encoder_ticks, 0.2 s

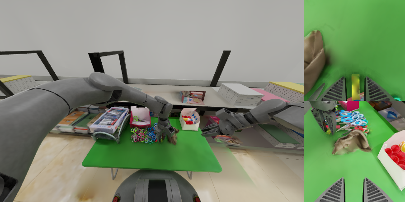R joints -80 -71 32 -114 25 -39 68, 421 -329 159, 29 50 -82, 86 -50 0, 33. L joints -42 6 122 -83 -18 18 -57, 454 -47 22, 0 0 -100, -61 80 1, 33. Base. Camera 42 25 658, 84 1 -54, 0 -100 0
1134,1245,2411,751,2332,1608,2820,33,1570,2118,3436,1107,1841,2255,1396,33,0,0,2048

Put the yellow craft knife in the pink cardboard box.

1134,1245,2411,751,2332,1608,2820,34,1571,2118,3436,1107,1841,2254,1396,31,0,0,2048
